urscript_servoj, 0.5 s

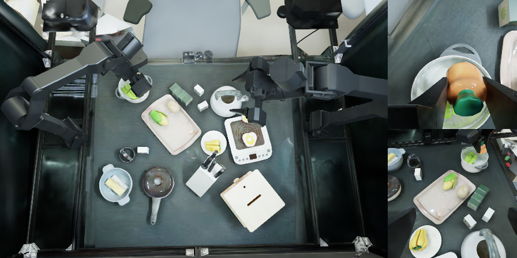R joints -1 69 77 -46 0 1, 53 -113 300, 12 78 -62, 99 -16 -1, 86. L joints 32 88 70 -56 1 4, 205 204 117, 15 -22 -96, -82 -57 0, 28. Camera -189 17 1000, 21 -1 -98, -5 -100 0
servoj([-0.0195, 1.2109, 1.3516, -0.8072, 0.0068, 0.0167]) # right
rq_move(0) # right
servoj([0.5537, 1.5444, 1.2142, -0.9744, 0.0163, 0.0749]) # left
rq_move(172) # left

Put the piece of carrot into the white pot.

servoj([0.5837, 1.5236, 1.1838, -0.9647, 0.0058, 0.0365]) # left
rq_move(202) # left
